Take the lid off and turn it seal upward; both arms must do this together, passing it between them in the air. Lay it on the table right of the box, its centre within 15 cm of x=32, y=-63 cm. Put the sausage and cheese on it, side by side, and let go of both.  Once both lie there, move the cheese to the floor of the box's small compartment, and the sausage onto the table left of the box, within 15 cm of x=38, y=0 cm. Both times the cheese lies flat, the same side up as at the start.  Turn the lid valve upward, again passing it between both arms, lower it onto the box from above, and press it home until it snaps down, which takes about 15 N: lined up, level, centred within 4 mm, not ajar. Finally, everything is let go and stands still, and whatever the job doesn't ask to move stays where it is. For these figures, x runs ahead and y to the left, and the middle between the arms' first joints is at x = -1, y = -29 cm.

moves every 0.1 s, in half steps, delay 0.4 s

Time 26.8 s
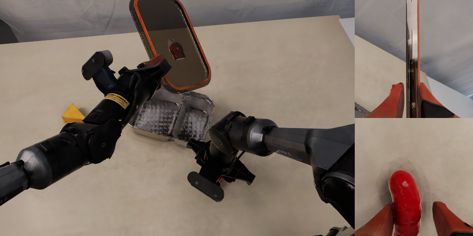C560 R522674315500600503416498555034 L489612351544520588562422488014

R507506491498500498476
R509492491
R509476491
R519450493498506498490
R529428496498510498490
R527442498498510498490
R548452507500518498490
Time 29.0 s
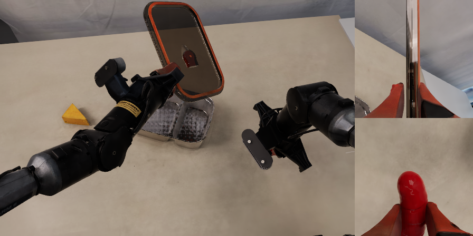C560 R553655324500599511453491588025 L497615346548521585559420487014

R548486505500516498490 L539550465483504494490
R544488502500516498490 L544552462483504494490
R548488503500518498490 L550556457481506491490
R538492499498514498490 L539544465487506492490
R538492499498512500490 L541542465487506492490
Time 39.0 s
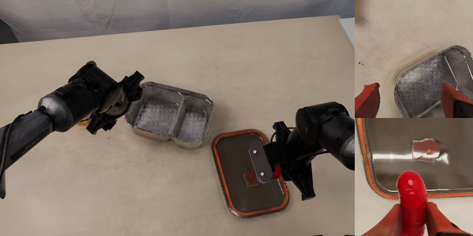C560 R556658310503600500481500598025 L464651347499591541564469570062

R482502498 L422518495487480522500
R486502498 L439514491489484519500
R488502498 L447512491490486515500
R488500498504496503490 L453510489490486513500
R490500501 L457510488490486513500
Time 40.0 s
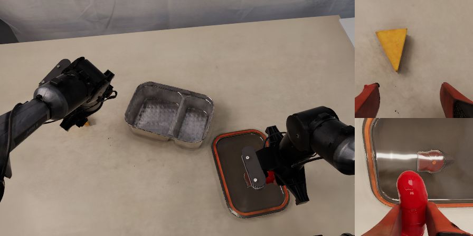C560 R553659308504600500478501598025 L443655350473590533556486582062

R488502498 L469508488493490509500
R490500501 L476506487493490507500
R492500501 L480506485493492507500
R494500501 L482506485491492507500
R494500501 L482506485491494505500
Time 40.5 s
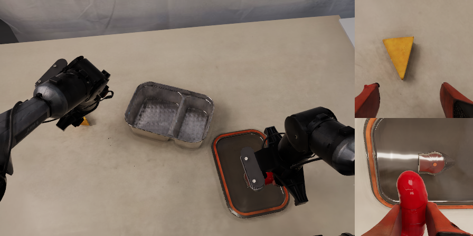C560 R552659307504600500478501597025 L439655351469590532554489584062

R494498501 L482506485491494505500
R492498503 L482506485491494505500
R492498503 L484506486493494505500
R494498503 L484506486493494505500
R494498503 L484506486493494505500
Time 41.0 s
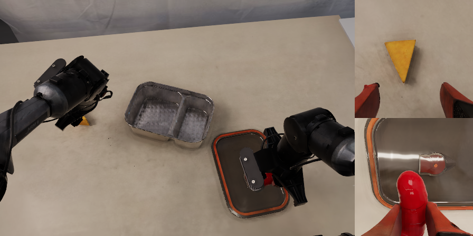C560 R552660307504600500478501597025 L439655351468589531553489584062

R494500503 L484506486491494505500
R492498503 L486506484491494505500
R492498503 L486506486493494505500
R494498503 L489506488494496503500
R494500503 L489506490495496503500
R494498503 L489506490494496503500
R494498503 L489506490494496503500
R494498503 L489506490494496503500
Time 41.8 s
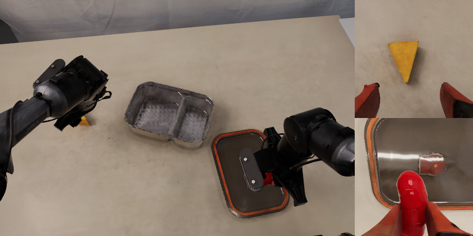C560 R552660307504600500478501597025 L438655350467589530552491585062

R492500503 L489506490495496503500
R492500503 L489504490495496503500
R494500501 L489504490495496503500
R494500499 L489506490494496503500
R494500499 L489506490494496503500
R496500501 L489504490495496503500
R496500501 L489504490495496503500
R496498501 L489504490495496503500
R487510494 L484518496494496503500
R478520485 L478534501494496503500
R465538475 L466558509496496501500
R460552468502502502490 L461574517
R465546473 L466566513
R474548482 L468562510495498503500
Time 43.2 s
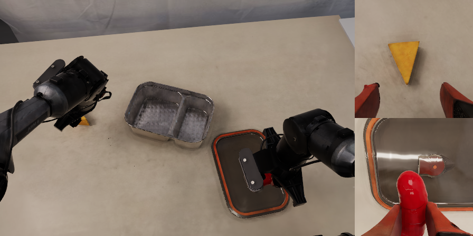C560 R551660307504600501477500597025 L437656350466590529552492585062

R481552489 L471558508495498503500
R489546494 L475550505495496503500
R492536497 L478540501496496501500
R494520499502502502515 L484524496496496501460
R494510499502502502515 L487514494496498501460
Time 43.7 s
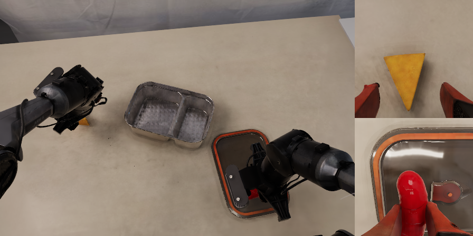C560 R546669302504600501477500597025 L432668354466590529552492585062

R496504497500502502513 L496498487496498501460
R496504497 L500484482496498501466
R499486496 L510458473496496501467
R499468496 L519434466496496501467
R500450500500506502500 L521430463494496501490
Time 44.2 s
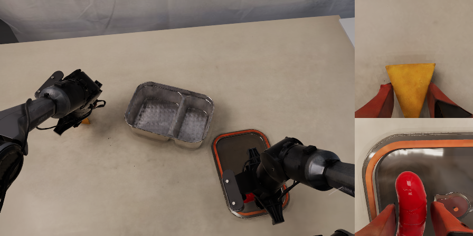C560 R545674302503600502478499598038 L430672356466590529552492585033

R501438504500514502500 L521434465
R507448511500526502500 L516452474
R508462513500536502500 L509466479
R512478518500546502500 L504480484
R513486522502550502500 L500488486
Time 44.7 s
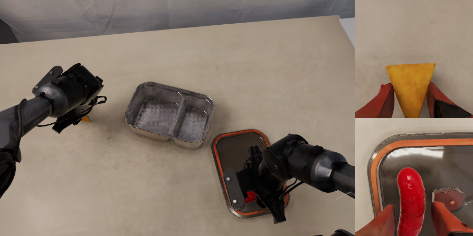C560 R545669302503600502479498598039 L433664353466589529551492585033

R515490524502554502500 L500492488
R515494524500554502500 L499492490
R515496522500554502500 L499492490
R515496522500554502500 L500492488
R515496522500554502500 L499492490
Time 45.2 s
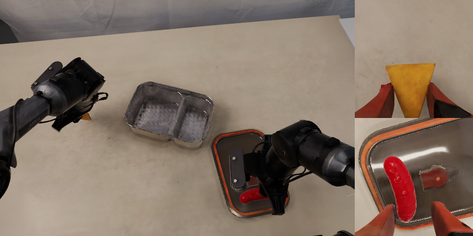C560 R547663305503600502506498600039 L435659351466590528551493586033

R515496524497554504500 L499492490
R515496524497554504500 L499494490
R515496524498554502500 L499494490
R515498524500554502500 L499492490
R515498524500554502500 L499492490
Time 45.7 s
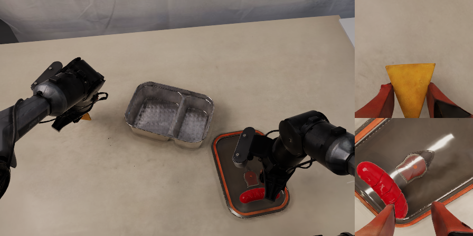C560 R551662310502600502542497591039 L435659351466590528551493586033

R515498524500554502500 L499492490
R515496524500554502500 L499494490
R515496524499554504500 L499494490
R513496522499550504500 L501494492
R510498516500536502500 L501494492
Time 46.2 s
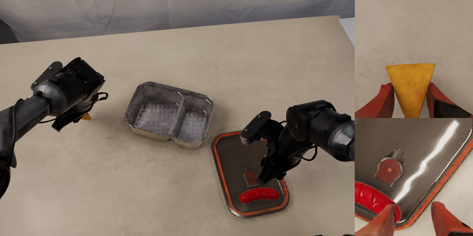C560 R554662314502600501572498569039 L435659351466590528551493586033

R508498513500532502500 L501494494
R508498513500532502500 L501494494
R506498513500528502500 L499496494
R504498513500526502500 L499496494
R504498513498524502500 L501496494
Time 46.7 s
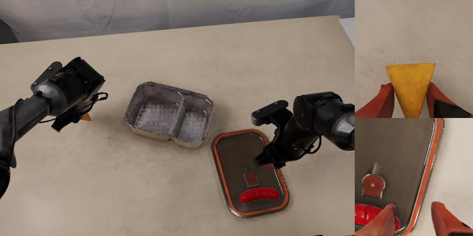C560 R557661318501600501589498545039 L435659351465590527551493586033

R505498511498520502500 L501496494
R503498508500516502500 L499496494
R501498504500510502500 L499496494
L499496494
L499496494
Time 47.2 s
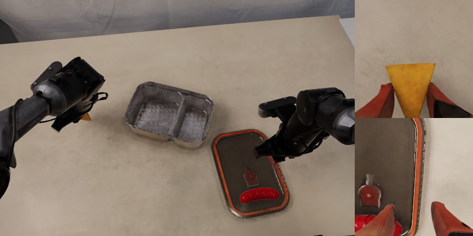C560 R559661321501600501596499527039 L435659351465590528551493586033

R497500504 L499496494
R497500504 L499496494
L501496496
hold
hold
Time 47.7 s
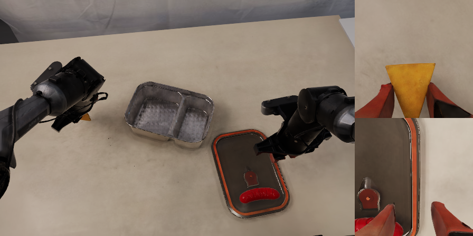C560 R559661321501600500598499522039 L435659351465590527551493586033

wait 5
R500512500500500500491
R502524500500500500491
R502546500500500500495
R504566501
R502568500 L513492506502506498490
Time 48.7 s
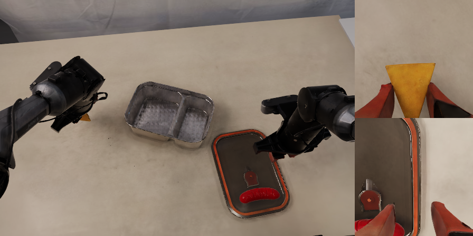C560 R559661321500600500598500521039 L435658350465590526550494586033

R502560502 L527484512505512497490
R502540502 L550470519507522495490
R500526500 L565462525509528495490
R500518500 L573458528509530493490
R500512498502498500470 L577460527509532493490
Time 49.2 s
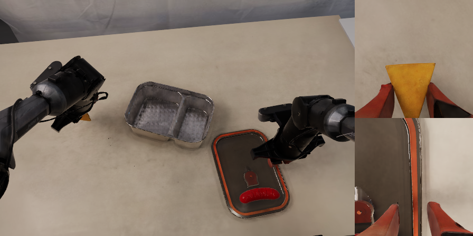C560 R559671321500600498598500520031 L435658350466590527551494586033

R500508498502498500470 L580460523509532493490
R501506496502498500484 L580462521509534493490
R506506501 L582462517509534495490
R513504508 L583464515509536495490
R516504512 L583468514509534495490
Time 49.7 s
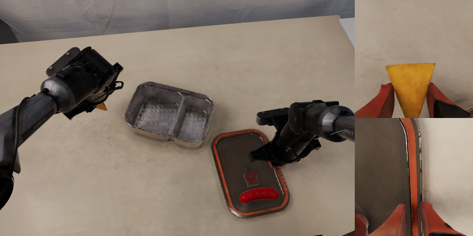C560 R559675322500600499598500520008 L448650355475590537566487574033

R520504517 L585474512508536497490
R523502521 L587476510508536497490
R523502521 L585482510508536499490
R522502519 L588490506506536499490
R518502515 L591492502506538499490
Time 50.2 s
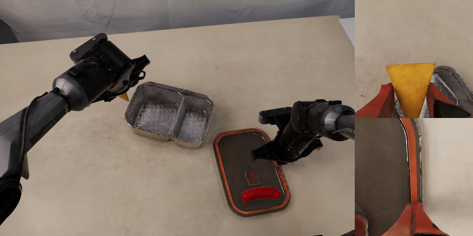C560 R560675322499600499598501518000 L463642357487588545579482558033

R516502512 L585496502506536499490
R511502508500494498522 L587498498506536501490
R507502505500494498522 L589502496506536501490
R506502503500494498515 L584504493506534501490
R504500503 L586510490506536501490
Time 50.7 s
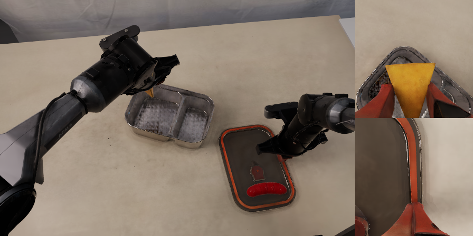C560 R564675326499600500598501518000 L481637357501586551592479534033

R504500503 L588512488506536501490
R504500503 L584514489506534501490
R504488503 L585520485506536503490
R504478503 L585524482506536503490
R504474503 L581526481503534505490
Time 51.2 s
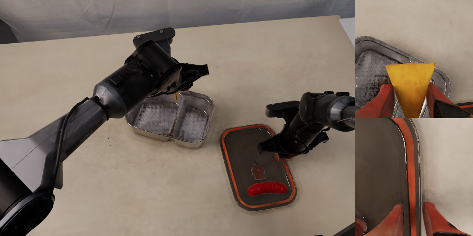C560 R565675327499600499598501518022 L498636355513585551597479510032

R515458506505500497519 L582532477503534505490
R529446510506504497519 L582536475503536505490
R535442513506508497510 L577540472503534505490
R548446517508512497500 L577544472503534505490
R558452518511516495500 L575548470503534505490
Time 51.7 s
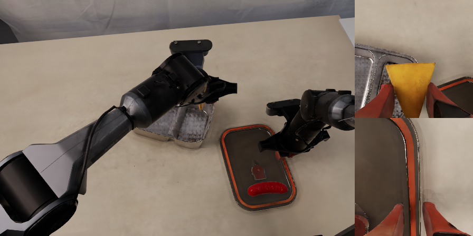C560 R565673327499600499598501518026 L514639350523584549597482486032

R564456521511518495500 L575550468503534505490
R564460521511516495500 L569552467501532504490
R558466520511514495500 L563550470501528504490
R550472517509512495500 L552544475502524502490
R537476511507508495500 L539534483502518502490
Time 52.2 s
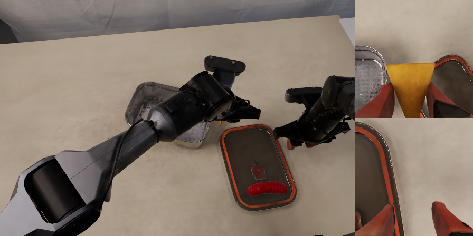C560 R572665330500600503600500509040 L526646344528585543593487465032

R531480508506506497500 L532528486502514500490
R527484508506504497500 L527524492502510500490
R523484507506502497500 L523524491502510500490
R519486509505502497500 L521522493502508498490
R517486508 L519522495500508498490
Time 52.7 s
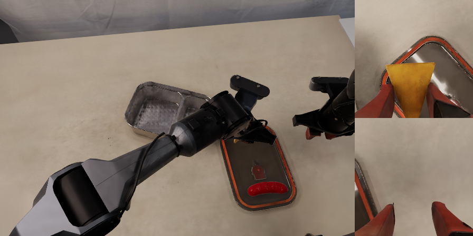C560 R583659334502600508600498496040 L538655336532587537584491447032

R513488506505500497500 L517520496
R514490504 L517522496500506500490
R514492504502502498500 L517522496
R514490504 L517518496502504500490
R510492503 L510514497
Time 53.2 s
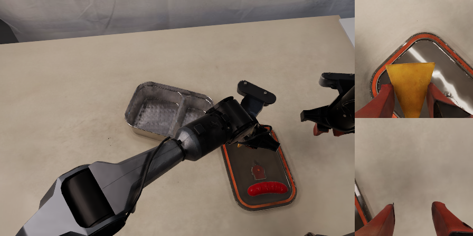C560 R587657335503599511600498491040 L541657334534587535581492442032

R506496501 L508512501
L505510505
L505510505
L503510505
L501510504
